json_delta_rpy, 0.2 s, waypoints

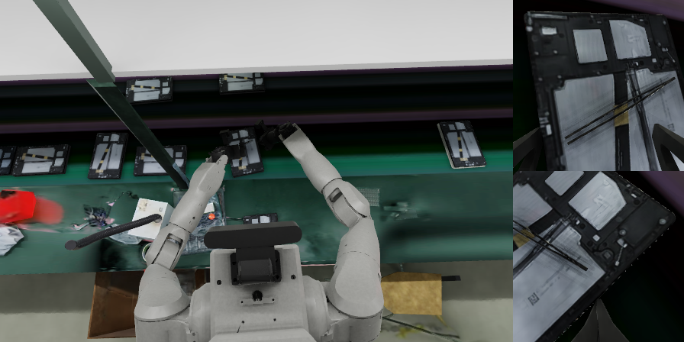R 723 -54 21, 22 59 -78, 80 -57 -20, 0. L 687 68 33, 56 -29 -77, -6 -95 31, 89. Camera 54 -10 1296, 38 -1 -93, -7 -100 -2

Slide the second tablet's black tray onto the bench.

{"right": {"position": {"x": -12.7, "y": -13.8, "z": 0.9}, "rotation": {"roll": 1.9, "pitch": 2.0, "yaw": -1.7}}, "left": {"position": {"x": -25.1, "y": -20.0, "z": 2.1}, "rotation": {"roll": -0.1, "pitch": -0.6, "yaw": -2.4}, "grip": 0.98}}
